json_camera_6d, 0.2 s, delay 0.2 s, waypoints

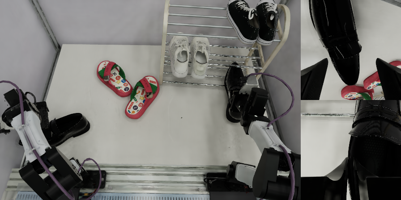R 365 -2 994, -6 -48 87, 99 4 9, 7. L -426 92 909, -31 26 92, -24 -95 19, 87. Camera 975, 0 -50 -86
{"right": {"position": [0.365, -0.002, 0.994], "rotation": [0.083, -0.874, -0.479, 0.995, 0.044, 0.091], "gripper": 0.007}, "left": {"position": [-0.426, 0.092, 0.909], "rotation": [-0.921, 0.165, -0.354, -0.242, -0.953, 0.185], "gripper": 0.087}}

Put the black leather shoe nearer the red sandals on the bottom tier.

{"right": {"position": [0.374, -0.069, 1.020], "rotation": [0.075, -0.888, -0.454, 0.996, 0.041, 0.085], "gripper": 0.000}, "left": {"position": [-0.426, 0.091, 0.909], "rotation": [-0.923, 0.156, -0.351, -0.232, -0.954, 0.188], "gripper": 0.087}}
